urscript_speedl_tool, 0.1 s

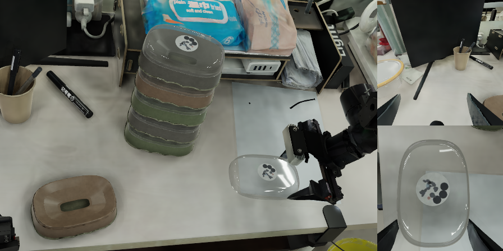R 355 723 501, -50 86 -1, -6 -3 100, 84. L -194 629 319, -29 13 95, 96 4 29, 88. Camera 772, 17 76 62, 98 -21 0

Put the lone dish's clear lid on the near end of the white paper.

speedl(in_tool([-0.066, 0.031, -0.030, -0.07, 0.01, 0.06]), a=5) # right
rq_move(42) # right
speedl(in_tool([0.000, 0.000, 0.000, 0.00, 0.00, 0.00]), a=5) # left
rq_move(0) # left
